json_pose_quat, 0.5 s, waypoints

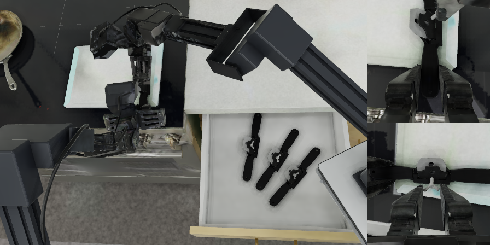R 505 24 62, 4 26 -96, 94 -35 -5, 23. L 443 66 26, 68 -27 -68, -38 -93 -1, 24. Camera 2 3 850, 39 -2 -92, -42 -90 -16
{"right": {"position": [0.505, 0.024, 0.062], "rotation": [0.096, -0.815, -0.564, -0.094], "gripper": 0.023}, "left": {"position": [0.443, 0.066, 0.026], "rotation": [0.074, 0.899, -0.179, 0.393], "gripper": 0.024}}

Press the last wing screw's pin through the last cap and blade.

{"right": {"position": [0.506, 0.031, 0.054], "rotation": [0.096, -0.815, -0.563, -0.095], "gripper": 0.020}, "left": {"rotation": [0.079, 0.900, -0.180, 0.388], "gripper": 0.012}}
